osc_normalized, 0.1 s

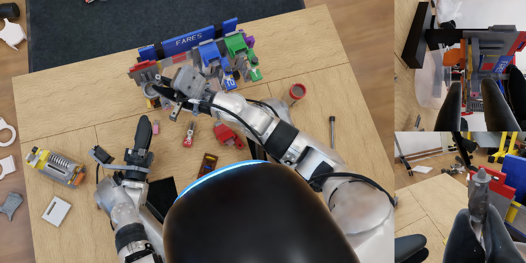R 368 16 346, 71 66 -23, 68 -74 -2, 10. L 322 77 271, 85 -52 2, -3 -1 100, 20. Camera 118 34 942, 21 -9 -97, -38 -92 0

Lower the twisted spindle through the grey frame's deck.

[0.000, 0.000, 0.000, 0.000, 0.000, 0.000, 1.00, 0.039, -0.024, 0.009, -0.019, -0.003, 0.002, 0.55]
